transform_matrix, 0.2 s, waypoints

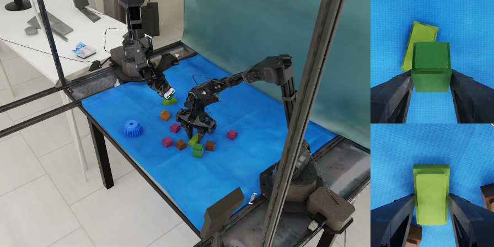R -83 -80 16, 1 0 -100, 34 -94 0, 31. L -37 169 69, 50 3 -86, -1 -100 -4, 31. Camera -711 -804 891, 48 60 -64, 78 -63 0
right matrix: 0.941 0.337 0.008 -0.083 0.337 -0.942 0.000 -0.080 0.008 0.003 -1.000 0.016; gripper: 0.031
left matrix: 0.865 -0.009 0.502 -0.037 -0.030 -0.999 0.034 0.169 0.502 -0.045 -0.864 0.069; gripper: 0.031

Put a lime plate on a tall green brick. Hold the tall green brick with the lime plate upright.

right matrix: 0.937 0.351 0.003 -0.084 0.351 -0.937 0.001 -0.079 0.003 0.000 -1.000 0.016; gripper: 0.016
left matrix: 0.908 -0.072 0.413 -0.019 -0.060 -0.997 -0.044 0.154 0.415 0.015 -0.910 0.075; gripper: 0.016
